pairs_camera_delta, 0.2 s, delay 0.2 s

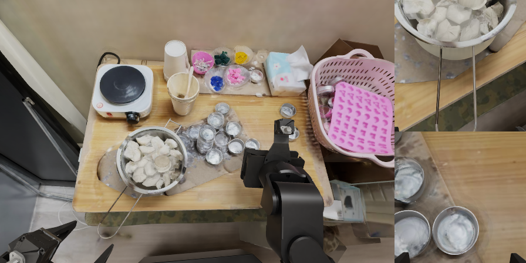R 140 47 481, -1 -34 94, 100 6 3, 57. L -160 160 318, 28 -29 92, 88 46 -12, 65. Camera 511, 7 -39 -92

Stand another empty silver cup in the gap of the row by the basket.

R: position x=-78 y=+29 z=-24 rotation rx=-1.4 ry=-10.8 rz=-23.2 grip=+1 | L: position x=+0 y=+0 z=+0 rotation rx=-0.1 ry=+0.0 rz=-0.1 grip=+1
